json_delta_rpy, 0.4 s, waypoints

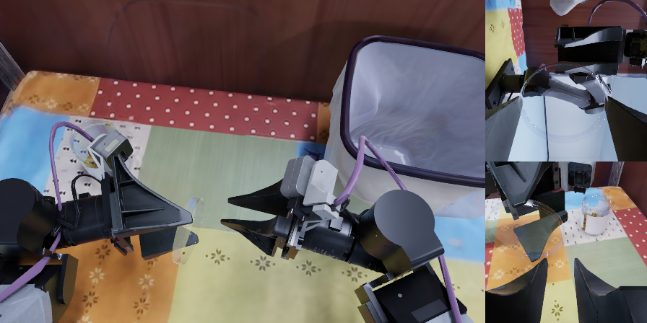R 222 -9 225, 34 94 -1, 94 -34 -2, 27. L 207 54 221, 19 -98 0, 1 0 100, 86. Camera 58 -5 719, 43 -3 -90, -4 -100 2

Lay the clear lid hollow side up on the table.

{"right": {"position": {"x": 6.1, "y": 11.3, "z": 2.9}, "rotation": {"roll": 0.0, "pitch": -0.3, "yaw": -0.1}, "grip": 0.30}, "left": {"position": {"x": -0.2, "y": 0.0, "z": 0.2}, "rotation": {"roll": 0.0, "pitch": -0.1, "yaw": 0.0}, "grip": 0.86}}
